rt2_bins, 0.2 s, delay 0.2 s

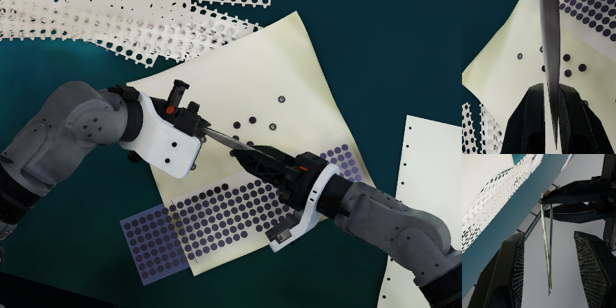R 283 -53 140, 47 84 -27, -29 44 85, 30. L 311 3 132, 10 -70 -71, -79 38 -48, 7. Camera 142 -25 858, 19 -1 -98, 1 -100 1

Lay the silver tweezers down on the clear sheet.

0 130 131 127 128 128 128 162 128 128 128 128 128 128 255
